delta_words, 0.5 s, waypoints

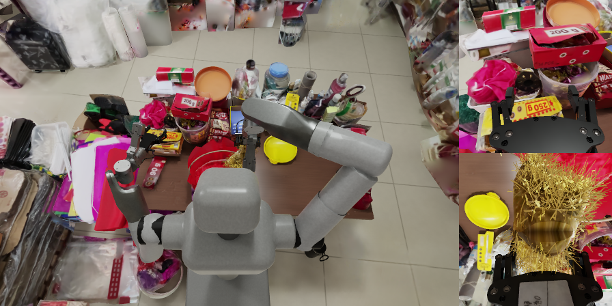R 75 871 501, -1 98 18, -100 -1 2, 58. L -314 971 634, 28 27 92, 96 1 -29, 70. Camera 1239, 1 88 47, 100 -1 0

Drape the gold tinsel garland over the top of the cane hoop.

R left 65 down 5 away 5 tipnear 4 tipright 1 close 41
